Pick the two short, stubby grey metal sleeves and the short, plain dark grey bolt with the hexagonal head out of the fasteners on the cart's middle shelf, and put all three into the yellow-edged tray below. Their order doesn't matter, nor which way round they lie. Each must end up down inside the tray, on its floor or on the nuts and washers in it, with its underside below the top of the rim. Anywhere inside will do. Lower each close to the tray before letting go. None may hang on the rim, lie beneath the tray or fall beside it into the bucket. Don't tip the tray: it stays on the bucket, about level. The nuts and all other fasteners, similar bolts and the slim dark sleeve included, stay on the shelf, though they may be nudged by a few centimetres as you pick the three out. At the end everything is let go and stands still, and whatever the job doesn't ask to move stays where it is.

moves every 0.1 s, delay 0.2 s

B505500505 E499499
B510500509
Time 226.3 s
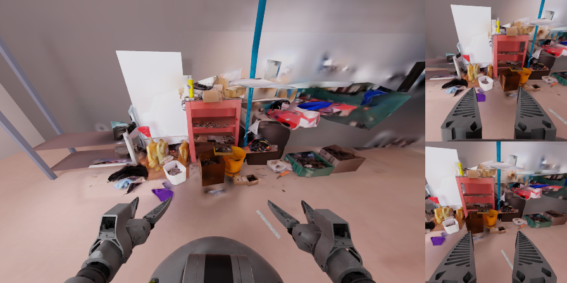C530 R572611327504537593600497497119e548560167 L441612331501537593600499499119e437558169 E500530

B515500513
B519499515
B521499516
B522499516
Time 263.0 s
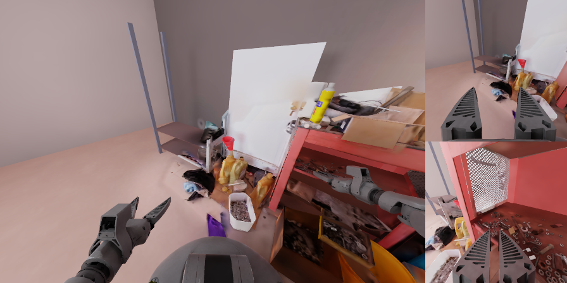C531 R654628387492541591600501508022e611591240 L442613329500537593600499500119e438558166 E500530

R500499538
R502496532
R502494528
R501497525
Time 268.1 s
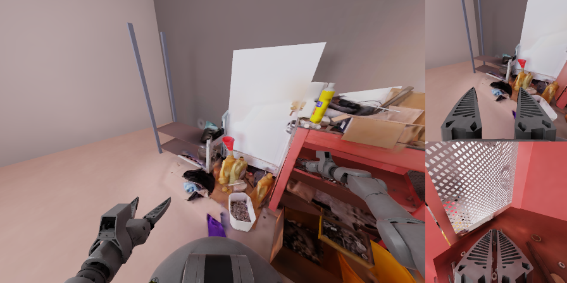C531 R652634423493541591600500508010e604583280 L442613329500537593600499500119e438558166 E500530

R501485489
R505486476
R506492465
R504501473
R503505472
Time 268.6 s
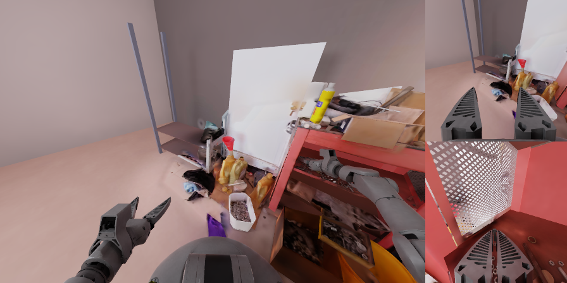C531 R652626416493540592600500508010e607586272 L442613329500537593600499500119e438558166 E500530

R505499467
R504502461
R502505473
R502505473
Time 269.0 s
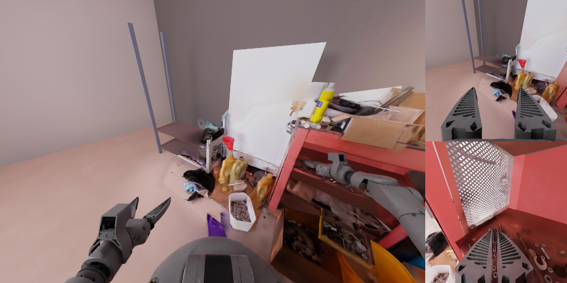C531 R653626405493540591600500508010e610589258 L442613329500537593600499500119e438558166 E500530

R504499467
R503502461
R501506473
R500506473
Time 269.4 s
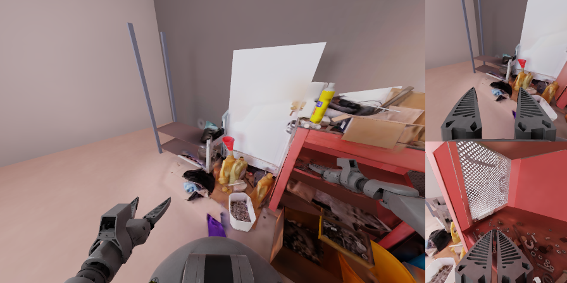C531 R655625393493540591600499508010e611590246 L442613329500537593600499500119e438558166 E500530

R502499467
R501502461
R499505473
R499504473
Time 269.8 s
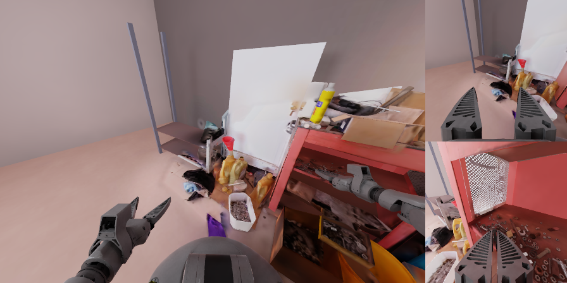C531 R656625381494541591600499507010e611591235 L442613329500537593600499500119e438558166 E500530

R502499468
R502501462
R500502474
R504511479499501500491
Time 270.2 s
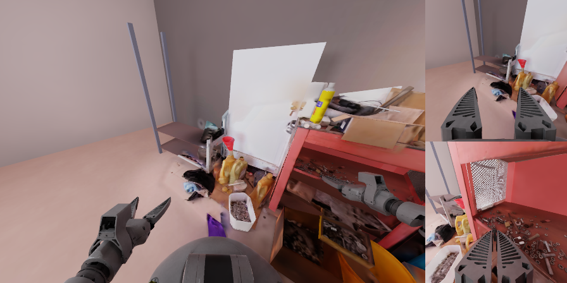C531 R657626369494541591600499507010e610590226 L442613329500537593600499500119e438558166 E500530

R510516477499502500491
R514520473499503500491
R511514482
R511515483499502500491
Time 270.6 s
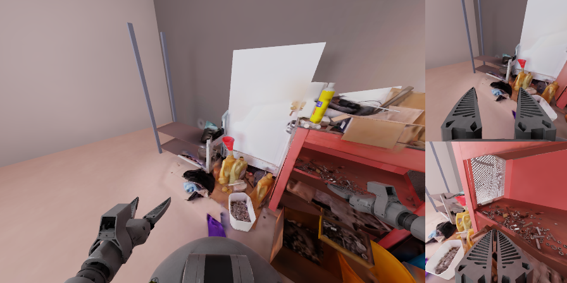C531 R660632360496542590600500505010e608591219 L442613329500537593600499500119e438558166 E500530

R515519480499503500491
R517523477499504500491
R512514484
R511515484499502500491
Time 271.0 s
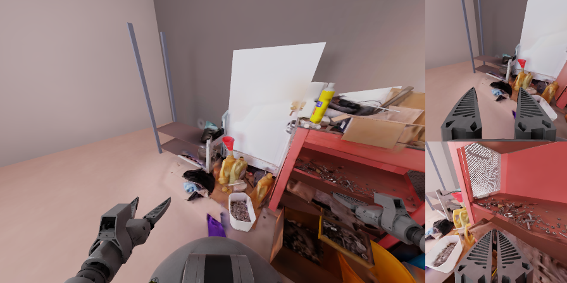C531 R665640353499544590600500501010e606591217 L442613329500537593600499500119e438558166 E500530

R514519480498502500491
R517524477498503500491
R512515484
R510515485499502500491
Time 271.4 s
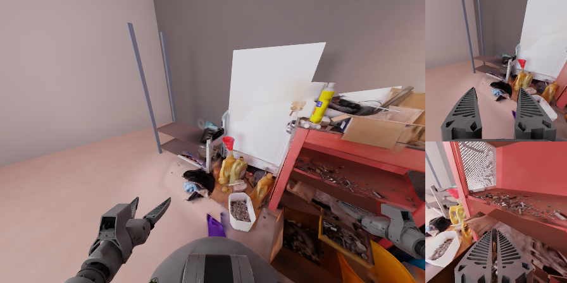C531 R670648345502546589600500498010e604592215 L442613329500537593600499500119e438558166 E500530

R513520481499503500491
R515524477499503500491
R509514486
R510513488500502500491
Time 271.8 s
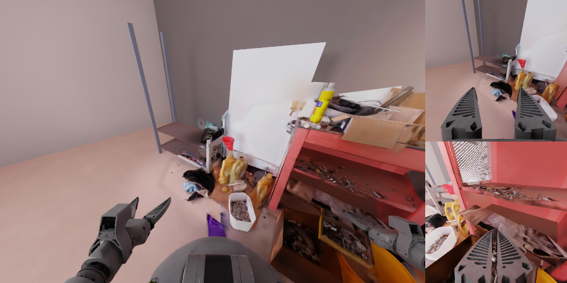C531 R675657337505548588600500494010e603593215 L442613329500537593600499500119e438558166 E500530

R513518484499503500491
R516522480499503500491
R510513489
R509515492500502499491
